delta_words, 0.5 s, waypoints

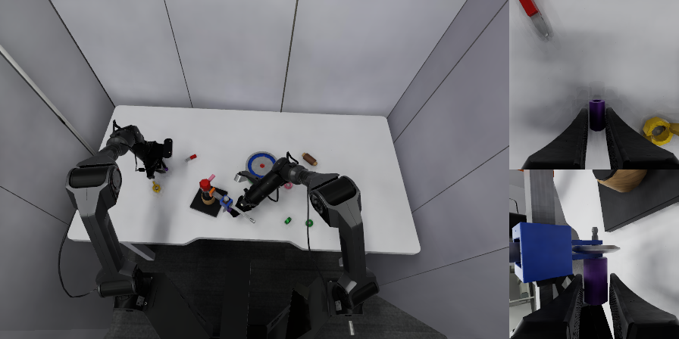R -42 876 334, -69 58 -43, 33 78 54, 21. L -326 901 512, 19 98 4, 9 2 -100, 13. Camera 936, 2 87 49, 100 -2 0

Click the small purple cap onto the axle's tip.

R right 0 tipaway 0 close 21 L right 10 up 15 near 35 tipaway 24 cw 8 tipleft 16 close 13
